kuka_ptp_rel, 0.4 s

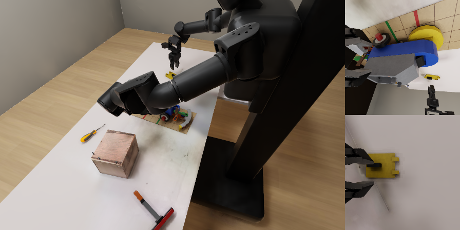R joints -44 -48 45 -49 -114 65 -47, 423 -448 85, -1 0 -100, -45 -89 1, 39. L joints -70 32 -96 -60 99 68 -38, 372 91 158, -38 -73 -57, -17 -55 82, 50. Camera 57 743 851, 21 -65 -73, -95 -31 0

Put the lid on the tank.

R: PTP_REL {A1 2.28, A2 0.05, A3 -1.34, A4 -3.83, A5 -3.61, A6 -2.17, A7 -4.75}
R: GRIP(38.4)
L: GRIP(49.7)
